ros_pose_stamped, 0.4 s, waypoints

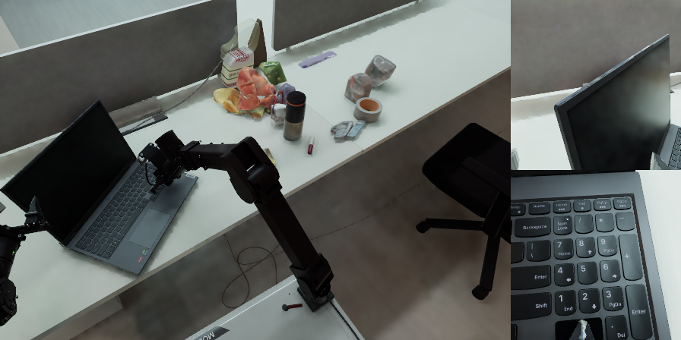R 550 -99 31, 54 36 -76, 55 -83 0, 0. L 471 240 228, 95 -32 -2, -32 -95 2, 87. Camera -183 -14 852, 56 -34 -76, -52 -86 0
right_pose: {position: {x: 0.5497, y: -0.0995, z: 0.0314}, orientation: {x: -0.899, y: -0.269, z: -0.329, w: 0.101}}
right_gripper: {position: 0.0000}
left_pose: {position: {x: 0.4706, y: 0.2395, z: 0.2279}, orientation: {x: 0.704, y: -0.109, z: 0.692, w: 0.118}}
left_gripper: {position: 0.0865}

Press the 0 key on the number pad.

right_pose: {position: {x: 0.5539, y: -0.0984, z: 0.0486}, orientation: {x: -0.908, y: -0.270, z: -0.305, w: 0.100}}
left_pose: {position: {x: 0.4706, y: 0.2395, z: 0.2279}, orientation: {x: 0.704, y: -0.109, z: 0.691, w: 0.119}}
left_gripper: {position: 0.0873}
